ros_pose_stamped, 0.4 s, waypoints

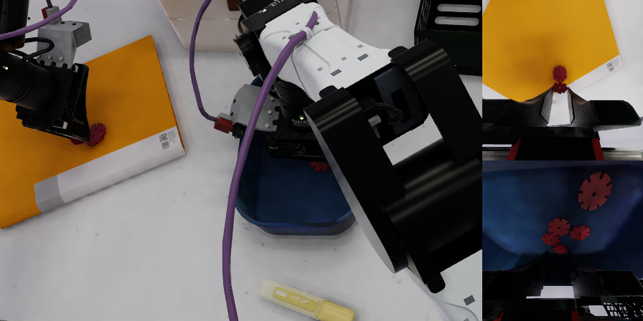R 362 -91 18, -2 4 -100, 100 -2 -2, 42. L 373 297 65, 31 -7 -95, -20 -98 0, 30. Camera 4 -194 689, 43 31 -85, 14 -95 -27
right_pose: {position: {x: 0.3616, y: -0.0907, z: 0.0175}, orientation: {x: -0.714, y: -0.699, z: -0.007, w: 0.021}}
right_gripper: {position: 0.0421}
left_pose: {position: {x: 0.3728, y: 0.2973, z: 0.0655}, orientation: {x: 0.982, y: -0.100, z: 0.159, w: 0.018}}
left_gripper: {position: 0.0303}

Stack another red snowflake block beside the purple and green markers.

right_pose: {position: {x: 0.3624, y: -0.0805, z: 0.0324}, orientation: {x: -0.705, y: -0.708, z: -0.036, w: 0.037}}
right_gripper: {position: 0.0418}
left_pose: {position: {x: 0.3729, y: 0.2979, z: 0.0697}, orientation: {x: 0.979, y: -0.112, z: 0.172, w: 0.019}}
left_gripper: {position: 0.0193}
